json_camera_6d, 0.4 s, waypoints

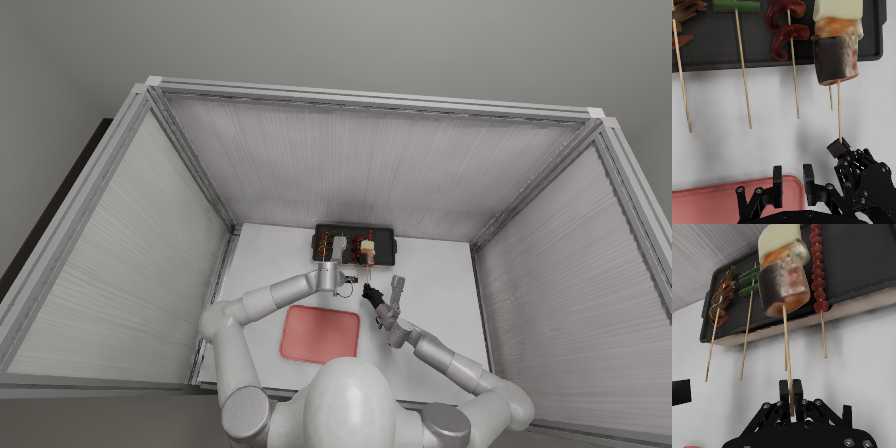R 124 250 1220, -33 -44 84, 85 24 46, 4. L 42 215 1169, 26 21 94, 96 -3 -26, 20. Camera 1312, 2 -48 -88
{"right": {"position": [0.124, 0.250, 1.220], "rotation": [0.406, -0.864, -0.298, 0.853, 0.242, 0.462], "gripper": 0.004}, "left": {"position": [0.042, 0.215, 1.169], "rotation": [0.024, -0.976, 0.215, 0.965, -0.034, -0.261], "gripper": 0.020}}

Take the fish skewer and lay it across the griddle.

{"right": {"position": [0.174, 0.222, 1.242], "rotation": [0.424, -0.883, -0.204, 0.847, 0.306, 0.436], "gripper": 0.000}, "left": {"position": [0.026, 0.226, 1.155], "rotation": [0.021, -0.975, 0.222, 0.966, -0.037, -0.256], "gripper": 0.020}}
